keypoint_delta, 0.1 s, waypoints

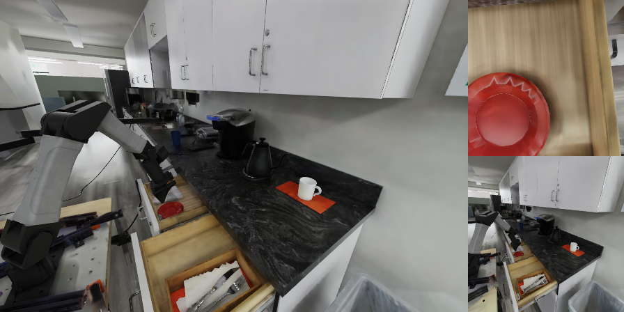R -318 473 670, 31 93 21, 49 3 -87, 40. Camera 664, 1 36 93, 100 -3 0

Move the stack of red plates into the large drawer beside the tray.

R503515503497500503502500495
